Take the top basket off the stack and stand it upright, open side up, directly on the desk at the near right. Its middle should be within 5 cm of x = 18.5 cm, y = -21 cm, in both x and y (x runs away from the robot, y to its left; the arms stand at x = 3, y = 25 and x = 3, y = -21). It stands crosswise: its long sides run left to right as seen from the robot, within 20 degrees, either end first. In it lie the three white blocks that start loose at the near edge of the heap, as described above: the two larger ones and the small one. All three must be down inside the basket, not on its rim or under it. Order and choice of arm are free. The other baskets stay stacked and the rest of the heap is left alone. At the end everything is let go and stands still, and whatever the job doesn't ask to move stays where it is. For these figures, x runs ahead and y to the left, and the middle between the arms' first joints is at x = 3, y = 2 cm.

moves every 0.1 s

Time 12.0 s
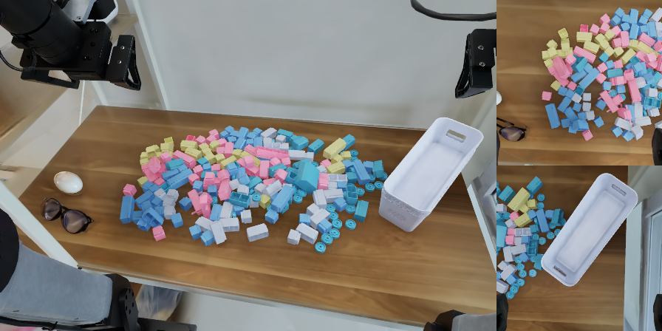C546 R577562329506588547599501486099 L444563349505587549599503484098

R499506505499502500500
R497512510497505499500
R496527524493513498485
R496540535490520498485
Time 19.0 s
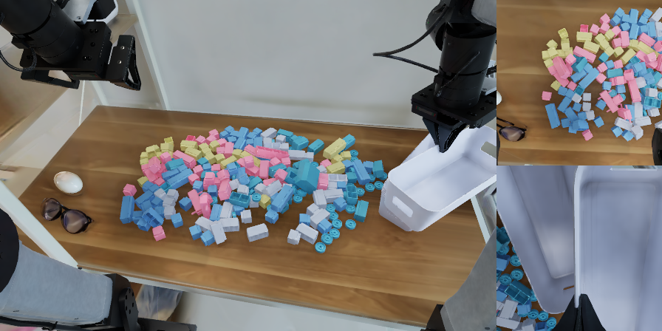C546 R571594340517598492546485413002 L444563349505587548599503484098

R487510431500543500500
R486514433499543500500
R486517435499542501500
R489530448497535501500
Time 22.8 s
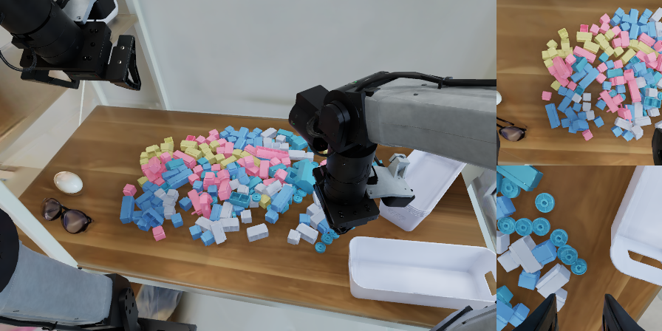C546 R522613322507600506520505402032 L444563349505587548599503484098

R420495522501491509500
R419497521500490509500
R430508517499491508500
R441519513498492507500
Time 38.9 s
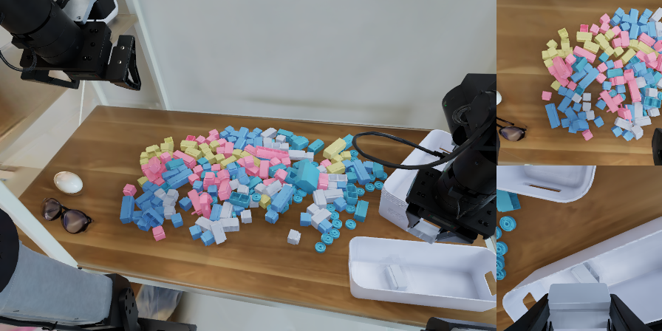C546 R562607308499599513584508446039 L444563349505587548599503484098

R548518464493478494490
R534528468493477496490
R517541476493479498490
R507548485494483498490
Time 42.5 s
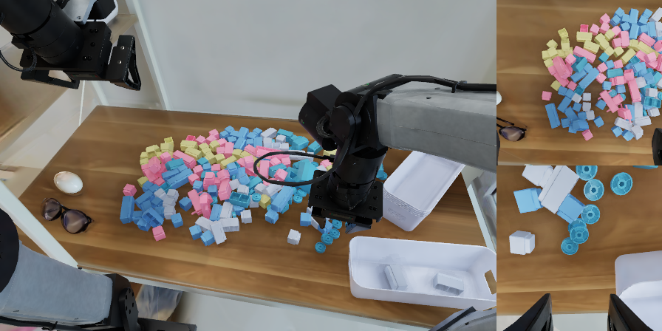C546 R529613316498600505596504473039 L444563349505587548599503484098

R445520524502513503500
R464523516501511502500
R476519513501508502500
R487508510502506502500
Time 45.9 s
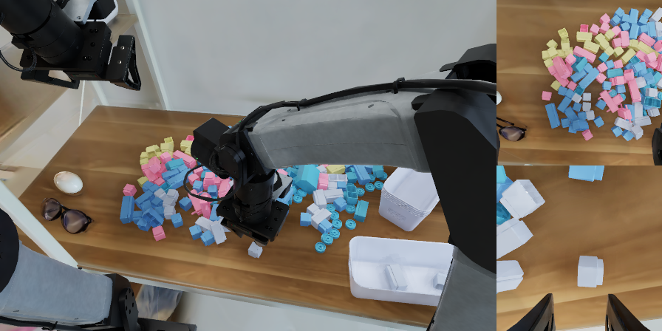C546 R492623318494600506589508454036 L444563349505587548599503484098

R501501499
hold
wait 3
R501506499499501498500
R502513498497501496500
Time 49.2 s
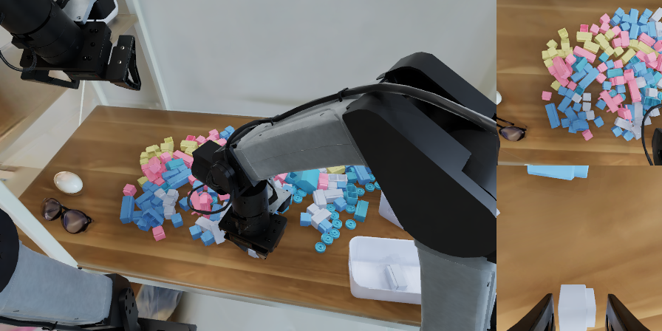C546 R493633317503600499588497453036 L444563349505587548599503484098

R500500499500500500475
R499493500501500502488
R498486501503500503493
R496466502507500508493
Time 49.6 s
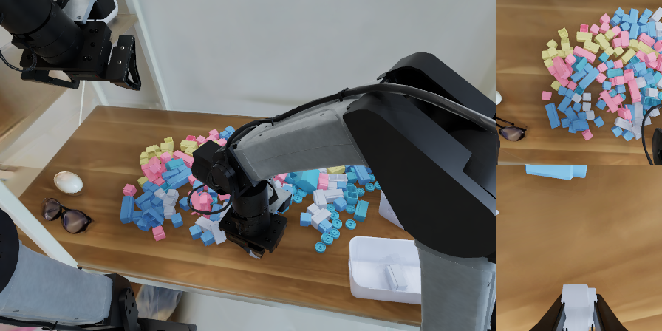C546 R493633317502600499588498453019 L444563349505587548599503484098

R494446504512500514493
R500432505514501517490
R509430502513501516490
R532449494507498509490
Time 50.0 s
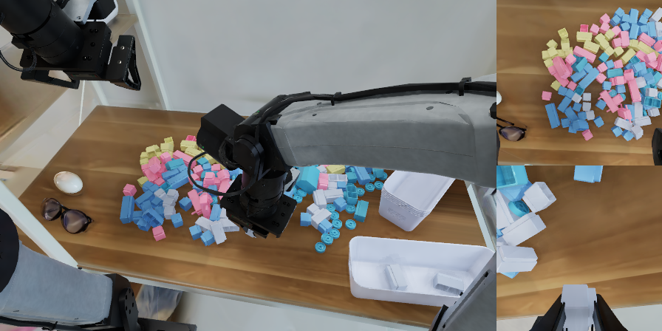C546 R495614317487598513587518454019 L444563349505587548599503484098

R549465490503496503490
R563483482498489497490
R566492477495482495490
R566496476494479495490
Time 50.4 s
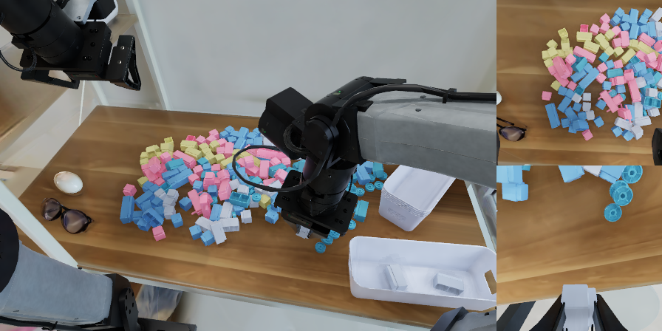C546 R514609312492599510589512457019 L444563349505587548599503484098

R564497479495478496490
R560498480496478496490
R557501480497478496490
R542513484497479497490
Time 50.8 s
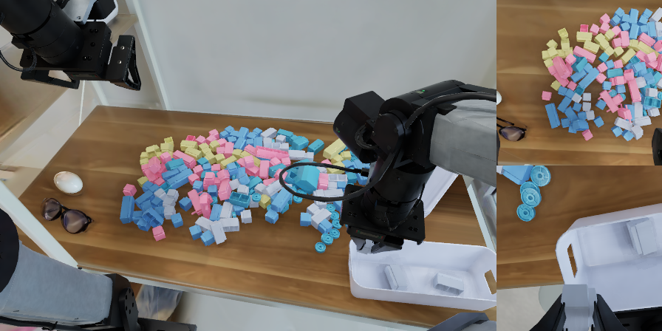C546 R539610304499600501596501471019 L444563349505587548599503484098

R531524487497481497490
R517535491497485498490
R508539497499489500490
R503538499500493500490
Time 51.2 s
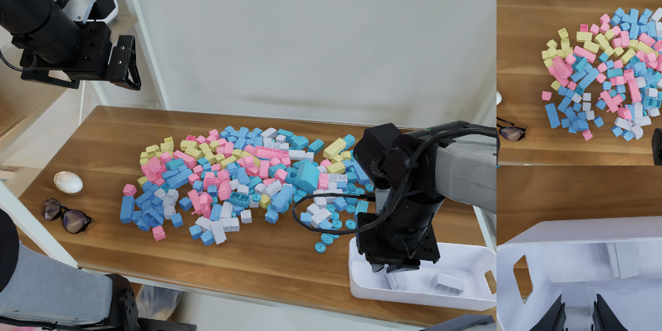C546 R546622301501600498599498485019 L444563349505587548599503484098

R502537499499496500490
R501528502501498501490
R500521504
R500510504
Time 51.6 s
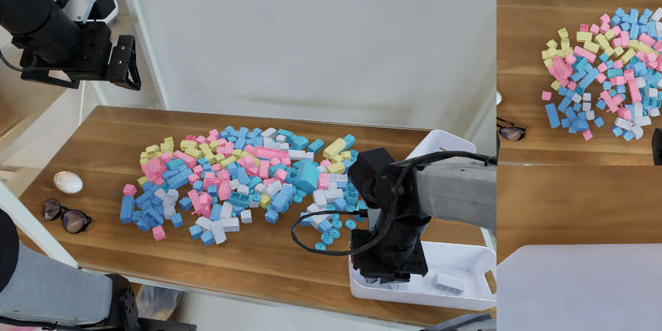C546 R546632302501600498599498487019 L444563349505587548599503484098

R500503502
R500499502
R500499502
R500499503
R500499502
R500499502
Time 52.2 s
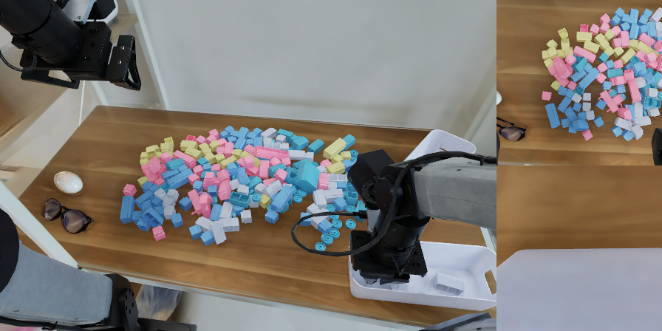C546 R546633302501600498599498487019 L444563349505587548599503484098

R500499502
R499499501
hold
hold
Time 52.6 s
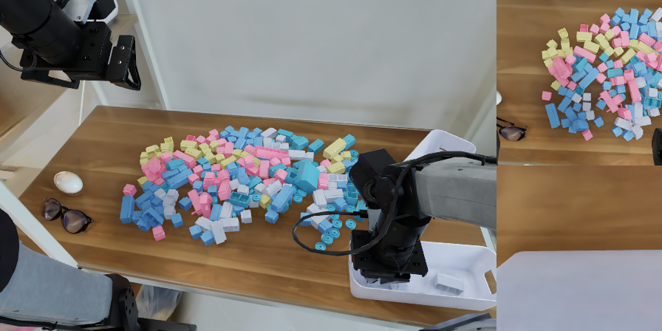C546 R546633302501600498599498487019 L444563349505587548599503484098

hold
hold
hold
hold
R500500500501500500514
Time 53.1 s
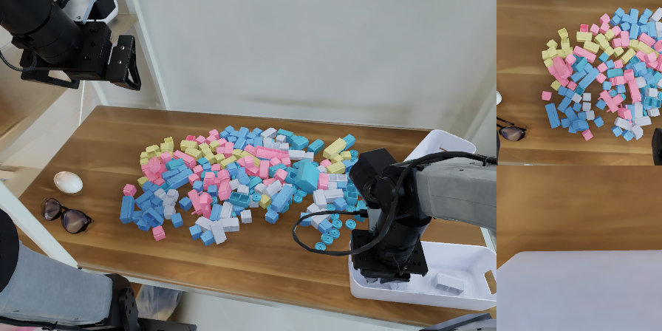C546 R546633302501600499599499487020 L444563349505587548599503484098

R500499500501500500513
R499492504502500501510
R498486508503500501500
R496467515506500502500
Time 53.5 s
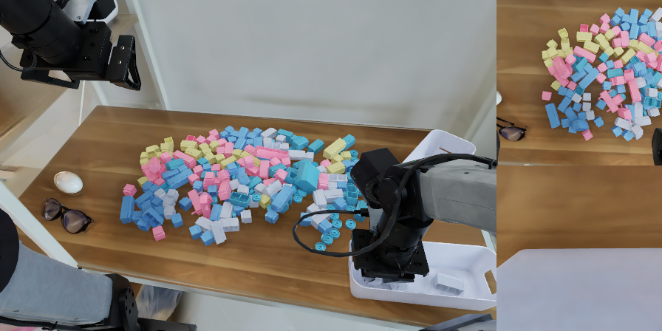C546 R546631302501600500599499487028 L444563349505587548599503484098

R494449522509500502500
R497436520510501502508
R502433511507502501508
R514438503509503501529
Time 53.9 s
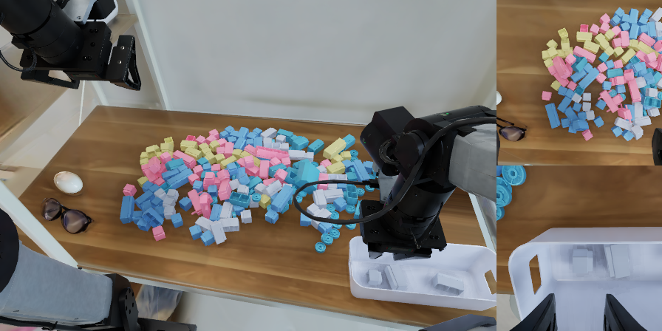C546 R547613304500600505599501486041 L444563349505587548599503484098

R524443501513503501526
R523456499512499500523
R517468500510494499512
R509481502505494499507
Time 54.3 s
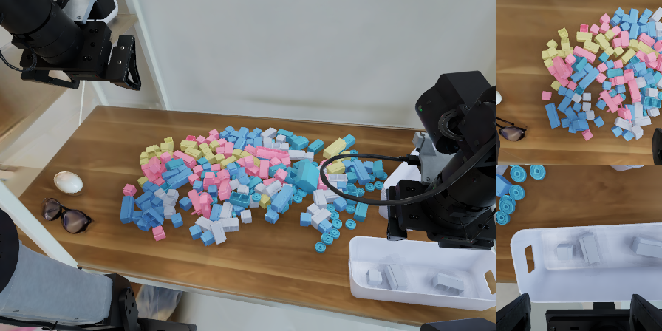C546 R554601302500599516599503483068 L444563349505587548599503484098

R504489503502495499500
R501491503502497499500
R500492503
R500492504
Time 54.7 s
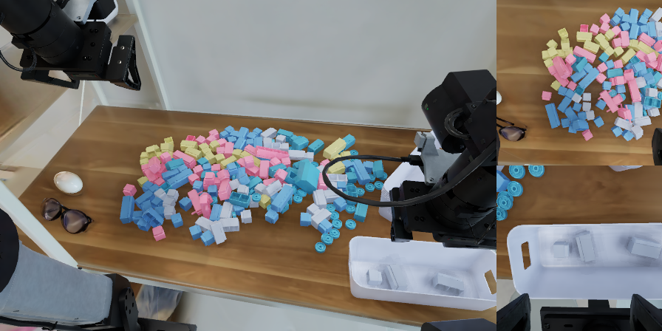C546 R554601302500599516599503486068 L444563349505587548599503484098

R500492504
R500493503
R500497501
hold
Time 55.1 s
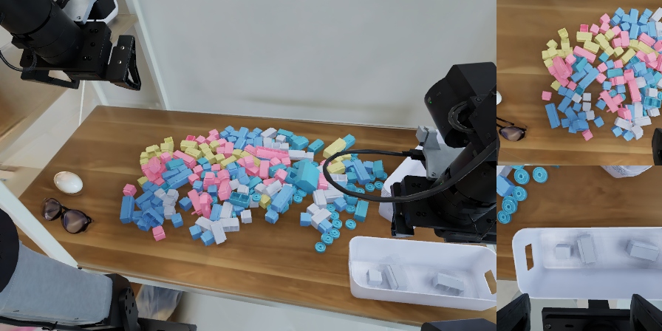C546 R554599303500598518599503487068 L444563349505587548599503484098

hold
hold
hold
hold
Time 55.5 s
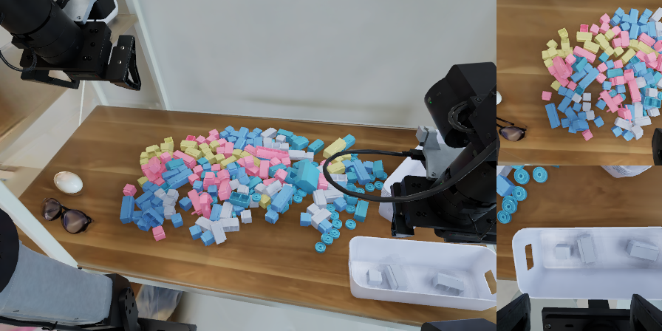C546 R554599303500598518599503487068 L444563349505587548599503484098

hold
hold
hold
hold
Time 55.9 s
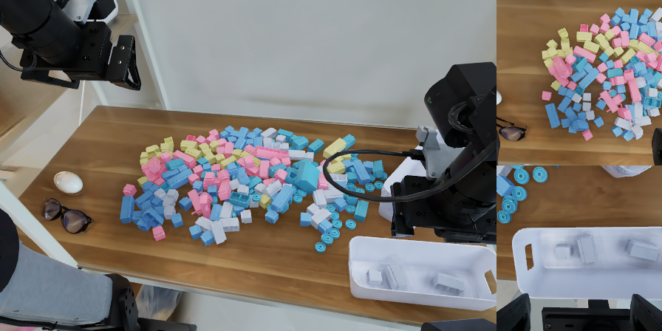C546 R554599303500598518599503487068 L444563349505587548599503484098

hold
hold
hold
hold
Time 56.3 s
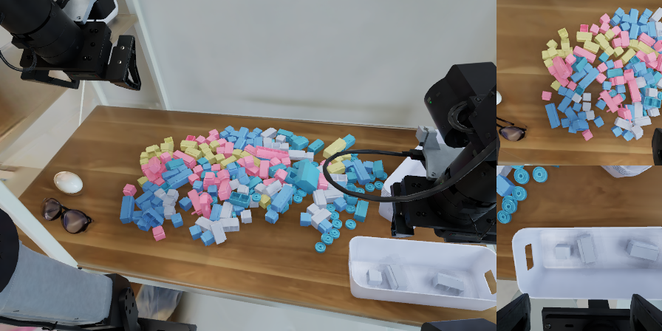C546 R554599303500598518599503487068 L444563349505587548599503484098

done
